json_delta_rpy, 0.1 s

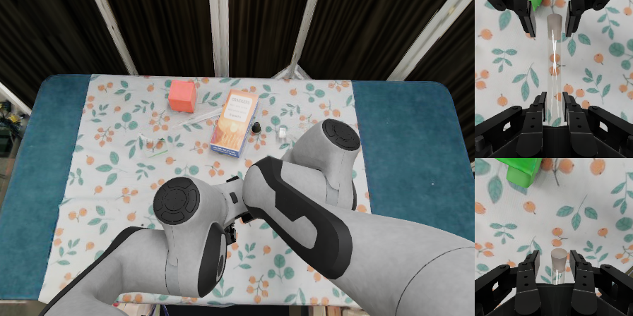R 411 -44 119, -15 27 -95, -88 -47 0, 39. L 359 43 124, 11 -20 -97, -88 -47 0, 19. Camera 234 20 858, 36 2 -93, 9 -100 2

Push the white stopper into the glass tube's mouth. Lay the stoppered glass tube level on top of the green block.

{"right": {"position": {"x": 2.1, "y": -5.8, "z": 8.7}, "grip": 0.66}, "left": {"position": {"x": 0.4, "y": 0.5, "z": -0.3}, "grip": 0.00}}
